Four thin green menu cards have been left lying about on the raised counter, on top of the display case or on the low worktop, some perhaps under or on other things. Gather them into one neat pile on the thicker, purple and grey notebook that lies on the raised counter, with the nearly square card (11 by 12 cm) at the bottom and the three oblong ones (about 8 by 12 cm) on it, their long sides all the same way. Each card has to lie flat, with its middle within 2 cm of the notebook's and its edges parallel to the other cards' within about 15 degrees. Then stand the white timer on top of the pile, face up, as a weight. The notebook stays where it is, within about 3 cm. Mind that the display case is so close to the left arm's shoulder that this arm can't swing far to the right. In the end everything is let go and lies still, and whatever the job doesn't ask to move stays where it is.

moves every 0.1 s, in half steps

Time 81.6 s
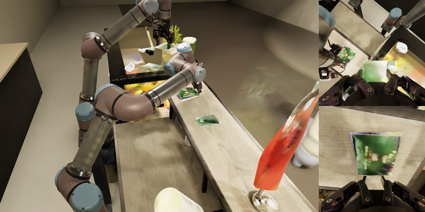C536 R562677541537592514464501593050 L507623577500600500422500562081

R503450503502500499538
R487438468499502507538
R470422435495502515537
R471434434495504515523
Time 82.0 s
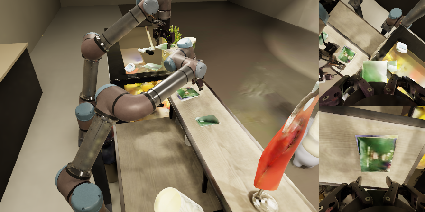C536 R561670539534593513464500593084 L507623577500600500422500562081

R477444447496502512507
R485466467499502507500
R491482482
R496488491
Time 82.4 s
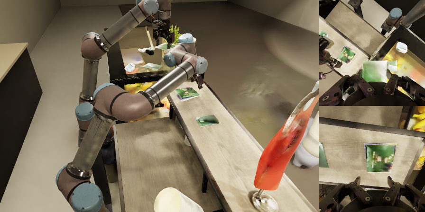C536 R558665534531594512465500594088 L507623577500600500422500562081

R498492494
R499498498
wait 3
R510508472497500503500
R528524398491502514500
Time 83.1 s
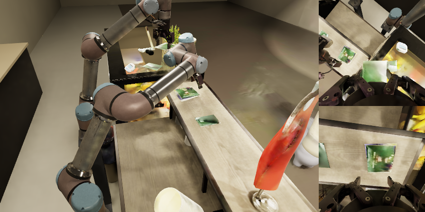C536 R559665532530595511465500594088 L507623577500600500422500562081

R543546295485504527500
R543570198480508540500
R533560237484506535500
R516546304489504526500
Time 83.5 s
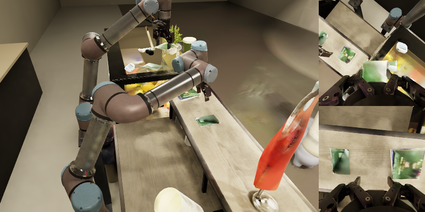C536 R564671504518598504468502595088 L507623577500600500422500562081

R495552287491506532500
R477556275494506535500
R470556286494508533500
R472542337497506525500
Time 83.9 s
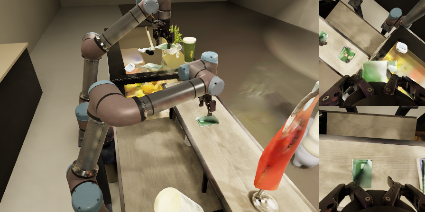C536 R563677479505600500470501595088 L507623577500600500422500562081

R478528397498504516500
R487514445499502509500
R494508474
R497504488
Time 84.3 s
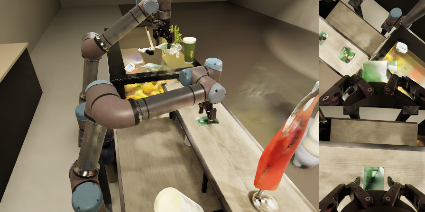C536 R561680470500600500471500596088 L507623577500600500422500562081

R500502496
R499500498
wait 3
L516512491500504500490
L551546465500516500490
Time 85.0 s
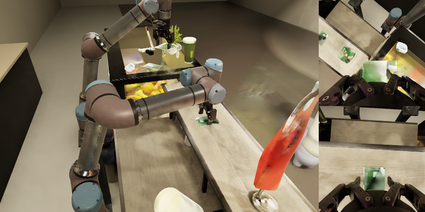C536 R561680469500600500471500596088 L507623576500600500422500562081

L597598425500532500490
L640656375500550500490
L622638389500544500490
L631676353500554500490
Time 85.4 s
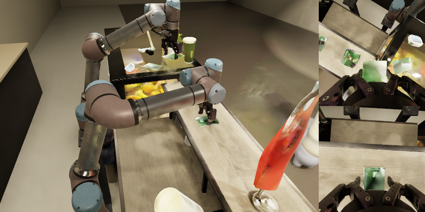C536 R560680469500600500471500596088 L521637566500600500433500574081

L625702327500560500490
L597668356500548500490
L584682339500552500490
L564672347500548500490
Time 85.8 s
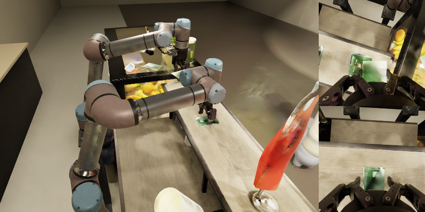C536 R560680469500600500471500596088 L534658547500600500450500587081

L546648367500542500490
L531608404500530500490
L517568439500520500490
L508536467500510500490
